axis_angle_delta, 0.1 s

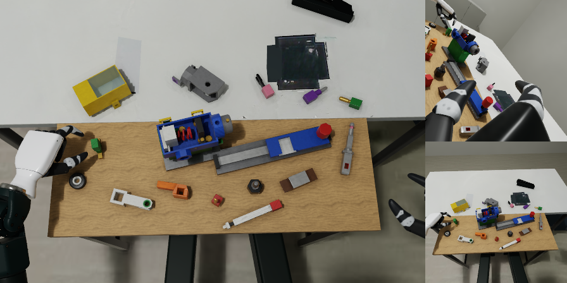R 337 -298 230, 56 83 -5, 68 -42 61, 50, tips 10 62 189, 26 129 188, 7 87 132, -14 98 127, -34 112 121. L 459 332 65, 37 -70 -61, 93 23 30, 34, tips 10 99 185, 0 139 196, 15 94 146, 37 102 140, 57 114 131. Camera 180 39 1017, 29 0 -96, 1 -100 0

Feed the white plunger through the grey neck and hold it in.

right position: 0.0 0.0 0.0; rotation: -0.59 0.81 0.08 0.1; gripper: 5.5; thumb: 0.0 0.1 0.0; index: 0.0 0.0 0.0; ring: 0.0 0.0 0.0
left position: -0.1 0.0 -0.1; rotation: -0.96 -0.06 -0.28 0.7; gripper: 4.1; thumb: 0.0 0.0 0.0; index: 0.0 0.0 0.0
